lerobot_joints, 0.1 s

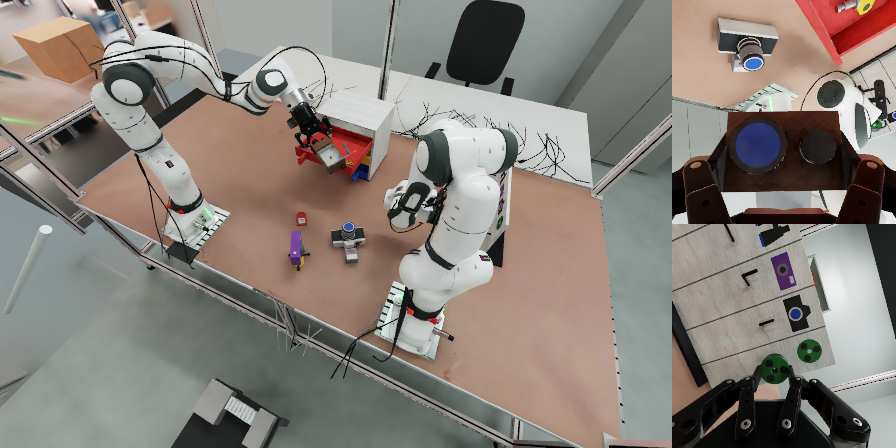R joints 30 11 2 -152 -62 86 94, 324 -613 188, 8 -99 -8, -33 -11 94, 48. L joints -20 -6 -23 -126 -60 124 -58, 311 15 355, -27 -70 -66, 79 -55 26, 73. Camera -466 -403 1069, 53 25 -81, 43 -90 0
{"right_j1.pos": 30.0, "right_j2.pos": 10.9, "right_j3.pos": 2.3, "right_j4.pos": -152.1, "right_j5.pos": -62.2, "right_j6.pos": 86.1, "right_j7.pos": 94.5, "right_grip.pos": 54, "left_j1.pos": -20.1, "left_j2.pos": -6.3, "left_j3.pos": -22.7, "left_j4.pos": -125.9, "left_j5.pos": -60.2, "left_j6.pos": 124.0, "left_j7.pos": -57.8, "left_grip.pos": 83}

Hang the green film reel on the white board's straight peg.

{"right_j1.pos": 29.4, "right_j2.pos": 9.2, "right_j3.pos": 1.9, "right_j4.pos": -153.9, "right_j5.pos": -62.6, "right_j6.pos": 86.9, "right_j7.pos": 95.3, "right_grip.pos": 9, "left_j1.pos": -20.1, "left_j2.pos": -6.3, "left_j3.pos": -22.7, "left_j4.pos": -125.9, "left_j5.pos": -60.2, "left_j6.pos": 124.0, "left_j7.pos": -57.8, "left_grip.pos": 37}
